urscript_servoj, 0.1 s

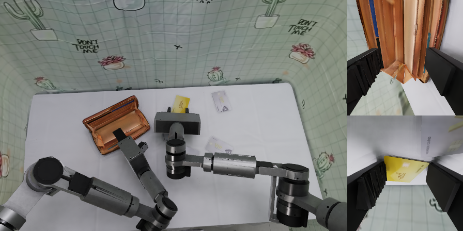R joints -35 106 -149 54 -10 -78 93, 546 -21 18, 65 -7 -76, 11 99 0, 55. L joints 3 95 21 -79 -41 112 -58, 433 171 68, 74 49 -46, -42 -20 -89, 60. Camera 190 14 832, 39 -2 -92, -5 -100 0
servoj([-0.6024, 1.8529, -2.5954, 0.9348, -0.1719, -1.3557, 1.6271]) # right
rq_move(61) # right
servoj([0.0570, 1.6590, 0.3639, -1.3862, -0.7192, 1.9633, -1.0038]) # left
rq_move(41) # left

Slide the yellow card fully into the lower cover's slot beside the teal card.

servoj([-0.5983, 1.8482, -2.5943, 0.9535, -0.1654, -1.3709, 1.6219]) # right
rq_move(79) # right
rq_move(42) # left
